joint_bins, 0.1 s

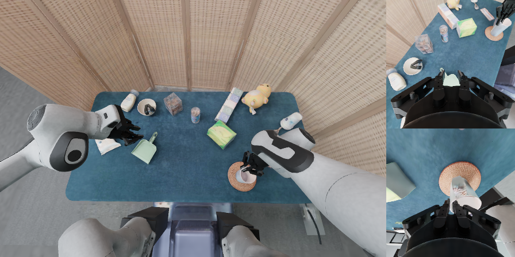R joints 3 1 -15 -152 26 130 -20, 334 -259 101, -24 40 -88, -85 -52 0, 7. L joints 130 45 -117 -154 21 141 6, 432 249 262, 25 -40 -88, -85 -52 0, 35. Camera 213 -18 869, 39 4 -92, 7 -100 -1

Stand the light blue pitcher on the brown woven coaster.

128 128 128 128 128 128 128 1 128 128 128 128 128 128 128 106
